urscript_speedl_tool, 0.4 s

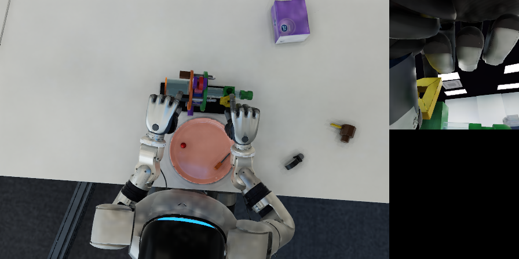R 95 789 169, -23 50 84, -11 84 -53, 36, tips -14 -73 126, -14 -122 125, -1 -82 78, 13 -84 74, 29 -88 66. L -36 770 175, 66 50 55, 1 -75 66, 18, tips 22 76 131, 19 106 131, 20 80 83, 32 82 74, 44 86 63. Camera 899, 0 99 12, 100 0 0

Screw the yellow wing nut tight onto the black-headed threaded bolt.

speedl(in_tool([-0.002, -0.002, -0.001, 0.00, 0.00, 0.00]), a=5) # right
rq_move(255) # right
set_thumb([0.000, 0.000, 0.000]) # right
set_index([0.000, 0.000, 0.000]) # right
set_middle([0.000, 0.000, 0.000]) # right
set_ring([0.000, 0.000, 0.000]) # right
set_little([0.000, 0.000, 0.000]) # right
speedl(in_tool([0.000, 0.000, 0.000, 0.00, 0.00, 0.00]), a=5) # left
rq_move(255) # left
set_thumb([0.000, 0.000, 0.000]) # left
set_index([0.000, 0.000, 0.000]) # left
set_middle([0.000, 0.000, 0.000]) # left
set_ring([0.000, 0.000, 0.000]) # left
set_little([0.000, 0.000, 0.000]) # left
